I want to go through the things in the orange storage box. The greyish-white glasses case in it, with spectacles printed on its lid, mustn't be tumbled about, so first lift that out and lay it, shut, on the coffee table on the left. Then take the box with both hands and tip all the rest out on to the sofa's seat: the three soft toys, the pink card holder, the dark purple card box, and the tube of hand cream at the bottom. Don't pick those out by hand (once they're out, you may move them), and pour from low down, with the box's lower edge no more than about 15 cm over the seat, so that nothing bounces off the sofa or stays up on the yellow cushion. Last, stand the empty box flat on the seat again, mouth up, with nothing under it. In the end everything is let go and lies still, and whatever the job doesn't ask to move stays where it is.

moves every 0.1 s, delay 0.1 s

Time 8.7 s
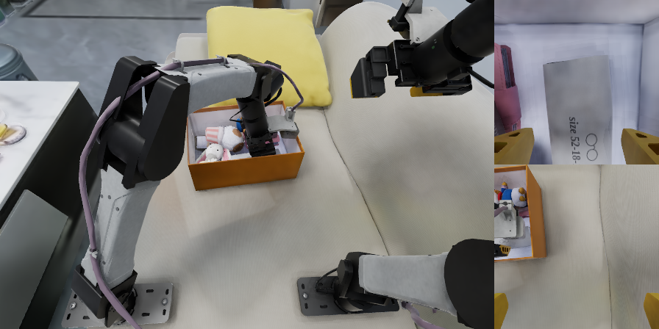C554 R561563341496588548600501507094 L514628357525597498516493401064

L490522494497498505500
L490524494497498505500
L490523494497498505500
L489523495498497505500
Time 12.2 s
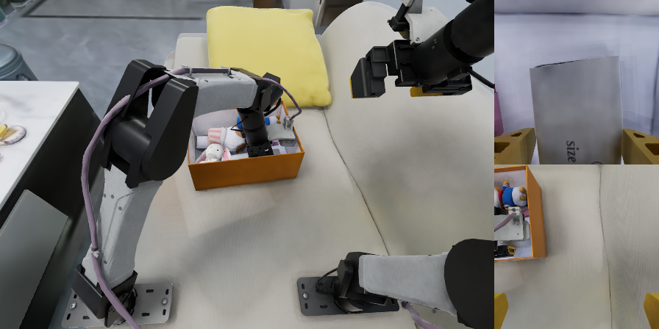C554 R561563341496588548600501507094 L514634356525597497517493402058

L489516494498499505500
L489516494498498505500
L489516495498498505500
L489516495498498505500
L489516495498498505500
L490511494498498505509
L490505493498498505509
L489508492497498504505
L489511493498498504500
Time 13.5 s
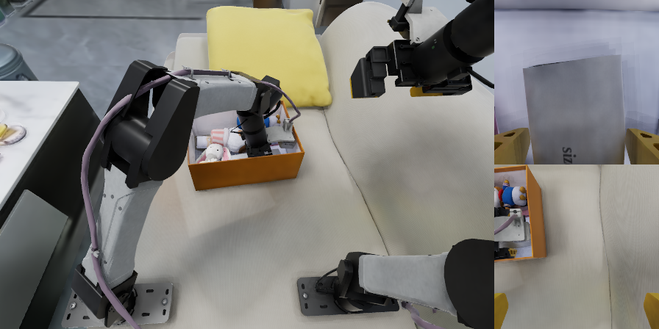C554 R561563341496588548600501507094 L514636356525597498517494402067

L489510495499498505500
L490509496499498505500
L490509496499498504500
L490508496499498504494
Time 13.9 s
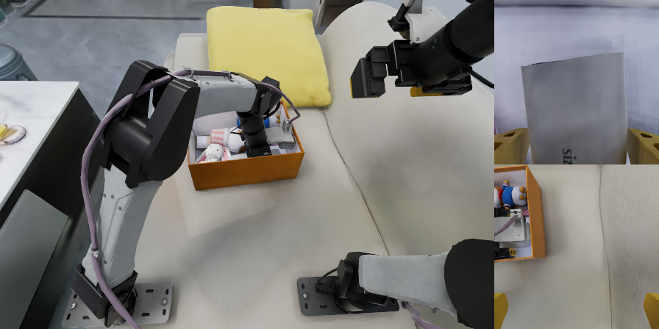C554 R561563341496588548600501507094 L514637356524597498517494402067

L490508496499498504494
L490508495499498504488
L490508495498498504488
L491506496499498504488
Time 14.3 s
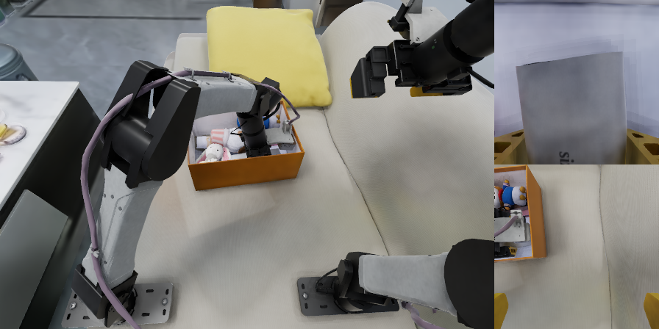C554 R561563341496588548600501507094 L514637356524597498517494402056

L491505497499498504488
L492505497499499503494
L492505497499499503494
L493505497499499503494
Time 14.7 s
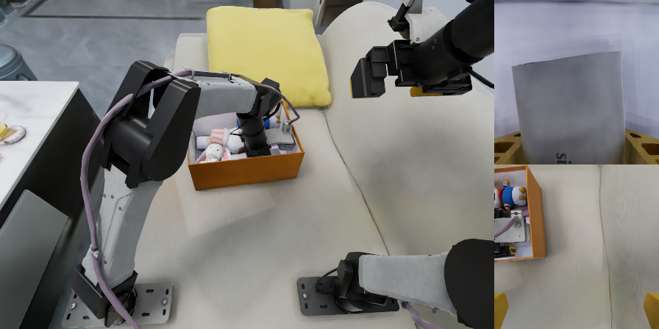C554 R561563341496588548600501507094 L514637356524597498517494402054

L493505496499499503504
L493505496499499503500
L493505497499499503500
L493505497498499503500
L493505497498499503500
L493505497499499503500
L494505497499499503500
L493505496498499503500
L493500496498499503500
L494496497499499503500
L495483498499499503500
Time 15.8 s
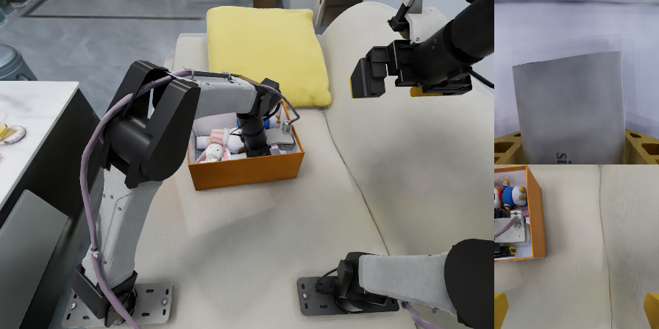C554 R561563341496588548600501507094 L514637356524597498517494402054

L495470499499499503500
L498450504
L506433511504499497500
L511421514506498493500
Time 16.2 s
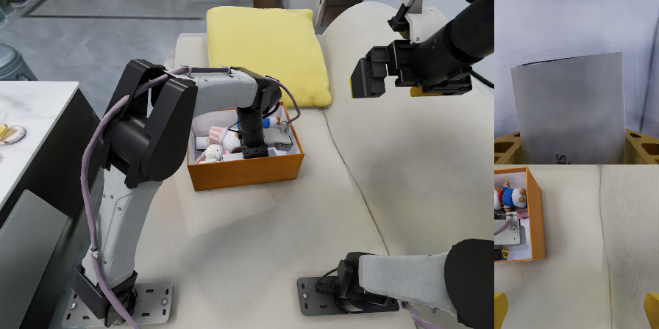C554 R561563341496588548600501507094 L509634353516599493518490402054

L512416515508497491500
L504416512508496490500
L495418509508495490500
L490436506507496491500
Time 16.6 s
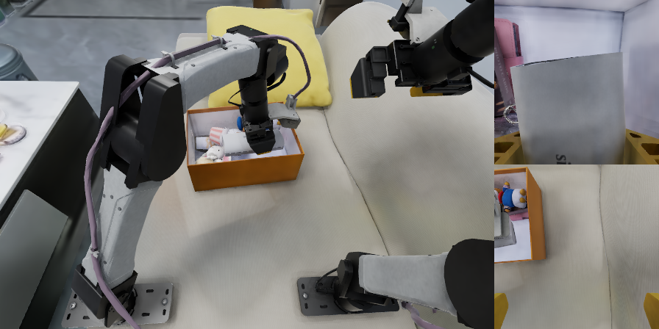C554 R561563341496588548600501507094 L510615354516599494519491402054

L491450506507497491500
L494462503506498492500
L495468501505499492500
L494469500505500493500
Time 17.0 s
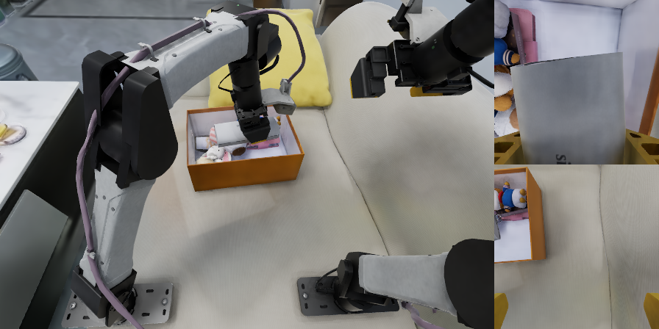C554 R561563341496588548600501507094 L506606355517598496523492403054

L493470499505500493500
L494473498504500493500
L496475499504501493500
L499476500504501493500
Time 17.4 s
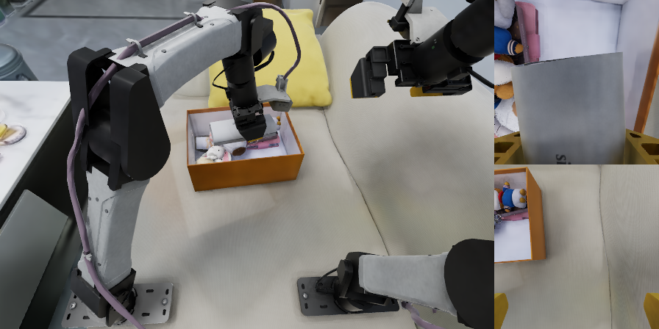C554 R561563341496588548600501507094 L504604355518598497524493403054

L501477500504501493500
L502477500504501493500
L502477500504501493500
L502477501504501493500
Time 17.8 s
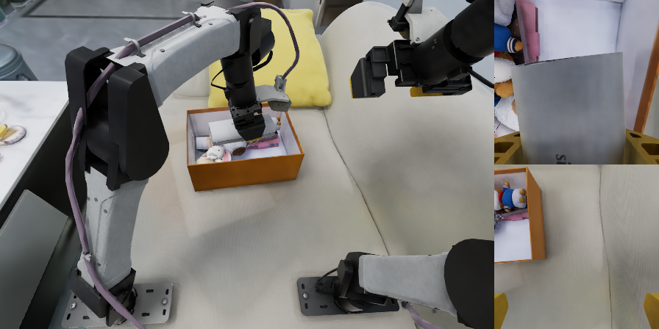C554 R561563341496588548600501507094 L503603354518598497524492403054

L501479501504501494500
L501486501503501496500
L502494501
L502499501
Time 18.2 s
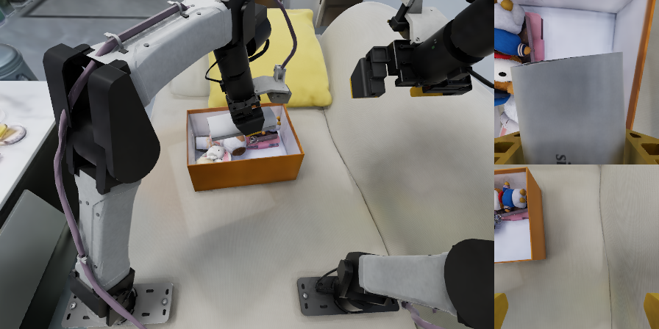C554 R561563341496588548600501507094 L503598354523597500523494403054

hold
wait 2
L493500500500498500500
L485500498
L470500494500495501500
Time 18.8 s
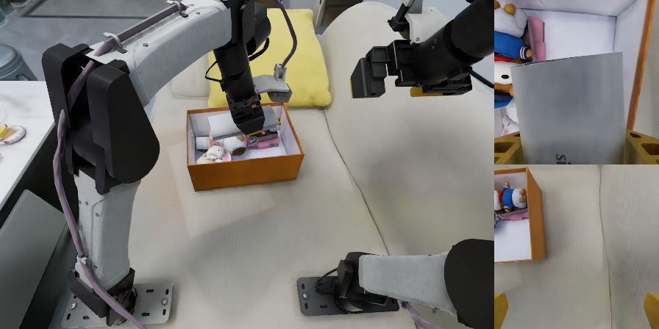C554 R561563341496588548600501507094 L503598355525597501523495403054

L460499490499494501500
L458499488499494501500
L457500488499493501500
L458503487498493501500
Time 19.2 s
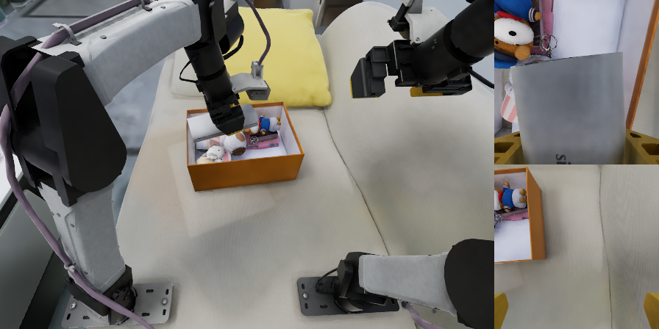C554 R561563341496588548600501507094 L491596353525597504530496405054

L457504487498492501500
L470504490498495501500
L470504490498494501500
L467505488498493501500
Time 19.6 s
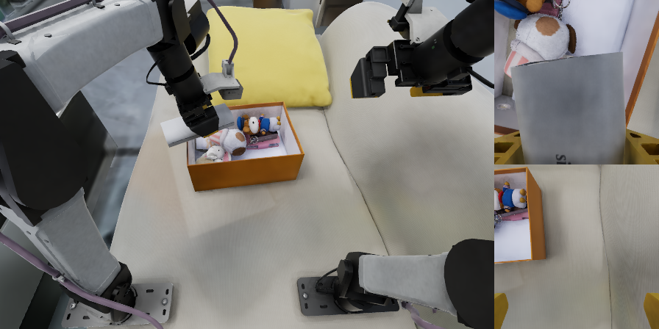C554 R561563341496588548600501507094 L478595351524597506539496408054

L459506487497491501500
L470504490498494501500
L471505490498493501500
L467507488497492501500
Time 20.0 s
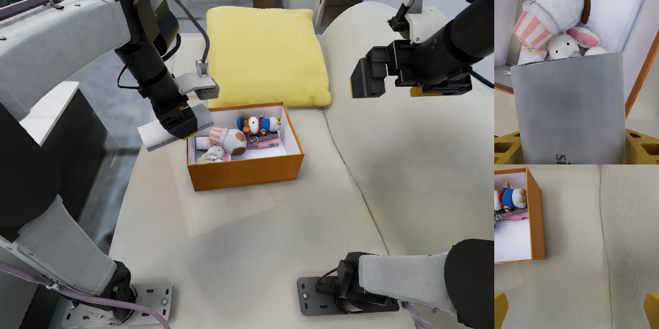C554 R561563341496588548600501507094 L467595348524597509547496412054

L459507487497490501500
L470505489498493501500
L471506489497493500500
L468508488497492500500
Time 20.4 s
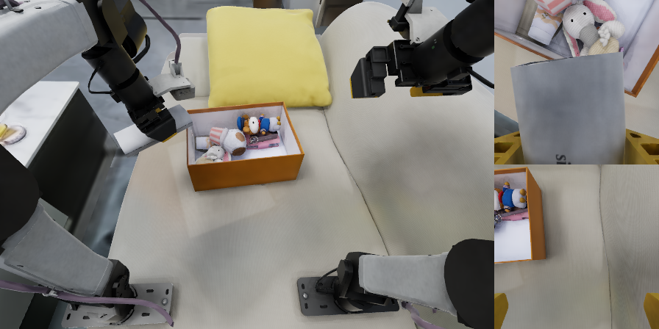C554 R561563341496588548600501507094 L456594346522597511556497417054

L459509487496489500500
L472508488497493501500
L473508488497493500500
L469509487497491500500
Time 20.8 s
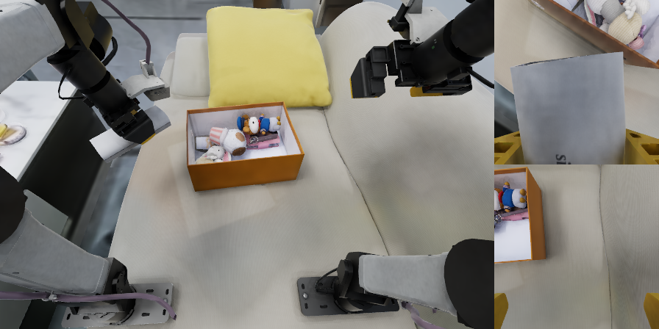C554 R561563341496588548600501507094 L444595344521597514565497424054

L459510487496488500500
L472509489497492500500
L473510489497493500500
L470511488497491500500
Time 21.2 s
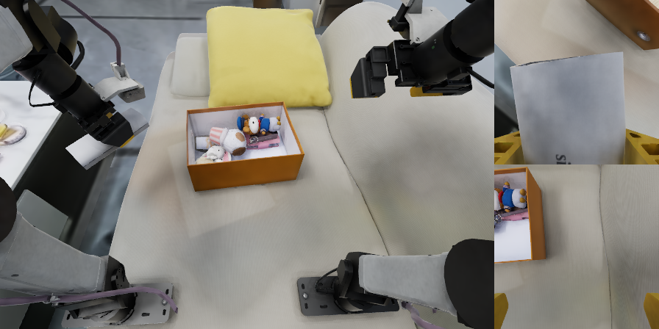C554 R561563341496588548600501507094 L432595342519597516574497433054

L461511487497488500500
L473510489497492499500
L473511489497492499500
L470513489496491499500
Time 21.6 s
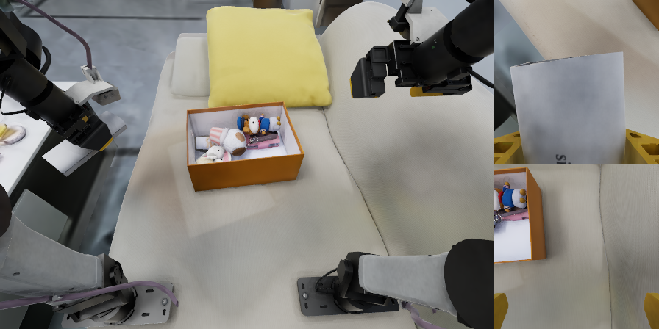C554 R561563341496588548600501507094 L421596339517597519582497442054

L462514488496489499500
L474514491496493498500
L473517493496493498500
L469519493495491498500
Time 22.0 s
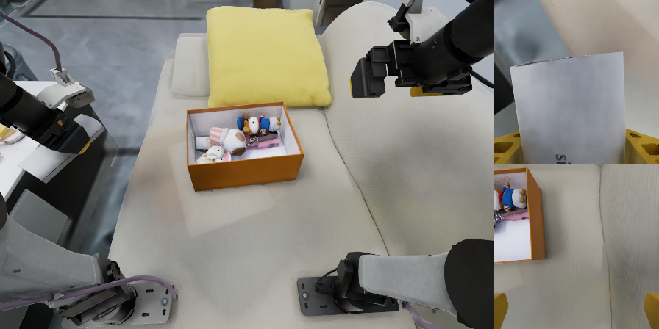C554 R561563341496588548600501507094 L411596337514597521588498452054

L461520491495489497500
L472517494495492497500
L471514496497493498500
L466512498498492499500
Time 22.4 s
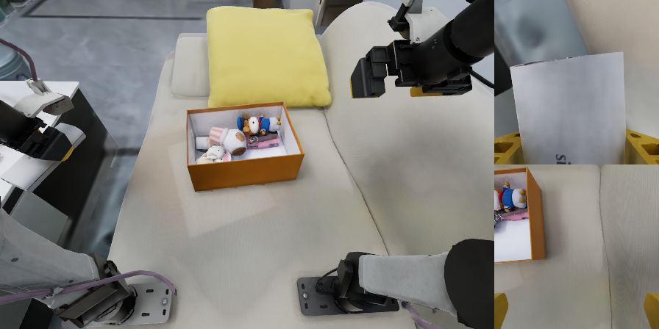C554 R561563341496588548600501507094 L399600333513597521593496463054

L458514496498489499500
L470514497498492499500
L470514497498493499500
L466513496498492499500
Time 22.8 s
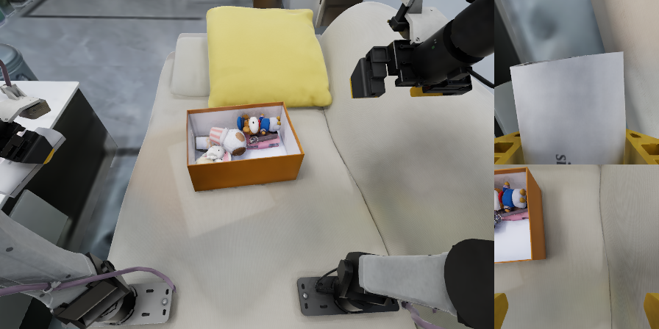C554 R561563341496588548600501507094 L389602332510597522596496472054

L457516494498490498500
L469515496497493498500
L470515496497493498500
L467515497498493498500
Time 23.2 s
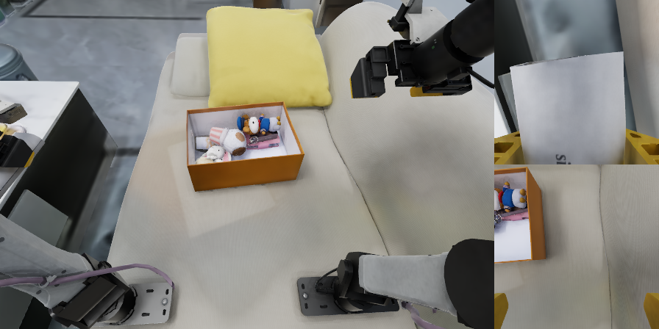C554 R561563341496588548600501507094 L377604330508597523598497482054

L458517494498491498500
L469517495498493498500
L470516495498494498500
L467515495498494498500
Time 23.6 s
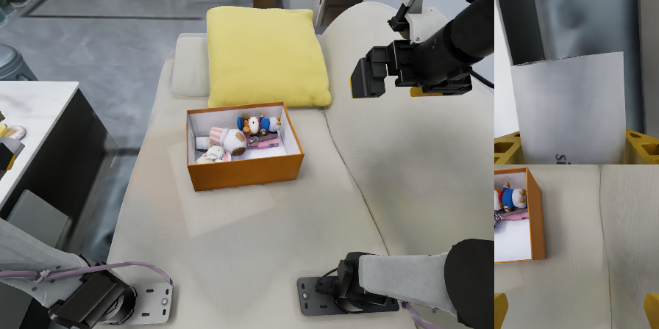C554 R561563341496588548600501507094 L366606328505597524600497491054

L459517493498493498500
L472519493497495496500
L473520494497496496500
L469519494497497496500
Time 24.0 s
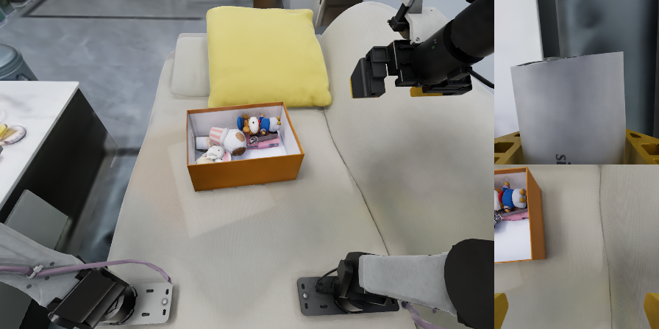C554 R561563341496588548600501507094 L354608327502597525600498498054

L461521493498496497500
L472521493497497496500
L475526493497499496500
L474529495498501496500
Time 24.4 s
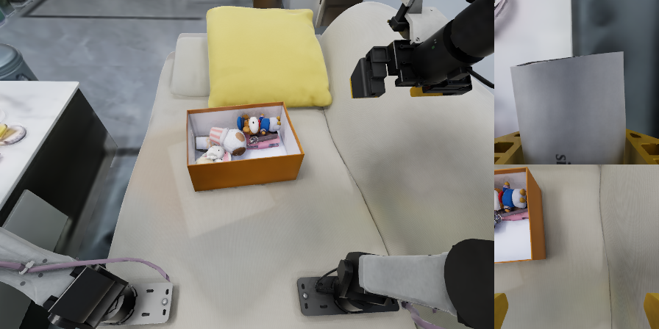C554 R561563341496588548600501507094 L342611325501597525600498502054

L467535494498501497500
L478532493497500496500
L484537494498501495500
L486539497498501496500
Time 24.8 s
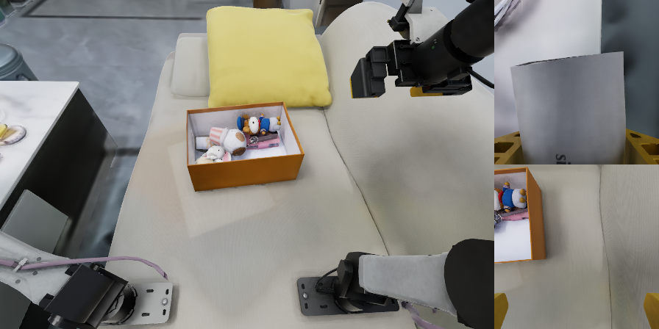C554 R561563341496588548600501507094 L333616323501597525600498503054

L485543496498501496500
L488541496498500496500
L493537497498500496500
L495532498499500497500
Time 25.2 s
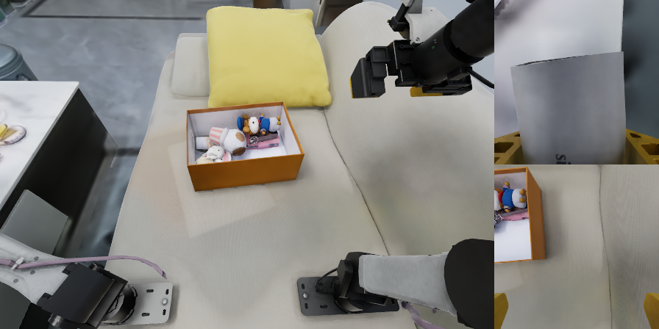C554 R561563341496588548600501507094 L329625322503597524600497502054

L497530499
L501531497498500496500
L505534496497500494500
L507536495497500493500
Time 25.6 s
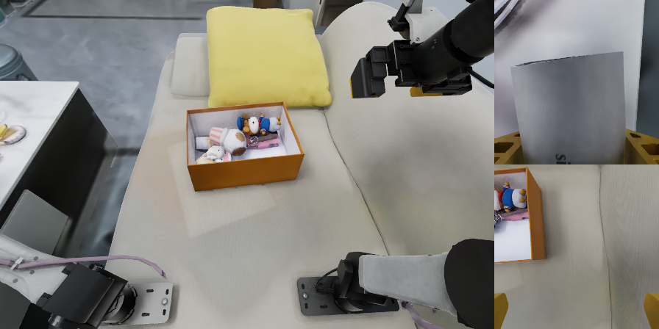C554 R561563341496588548600501507094 L325627323499597525600501502054

L507537495497500492500
L508536495497500492500
L508536495497500493500
L507531495497500494500
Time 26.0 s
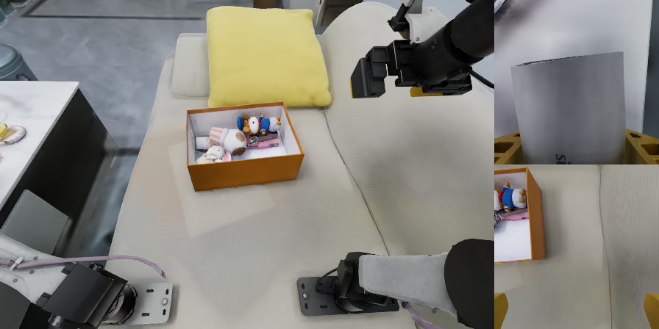C554 R561563341496588548600501507094 L324631323499597525600500501054

L509528495497500493500
L509526495497500493500
L509526495497500493500
L509526495497499493500
L509525495497499493500
